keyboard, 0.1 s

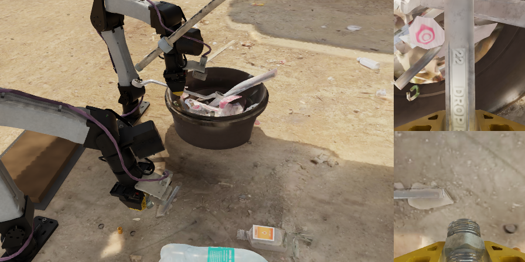R -130 650 594, 25 96 8, -38 18 -91, 23. L -56 563 987, 13 99 -1, -5 0 -100, 19. Camera 743, 0 59 81, 100 0 0

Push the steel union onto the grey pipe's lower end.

R> x23 L> a1 r3 l1 x19
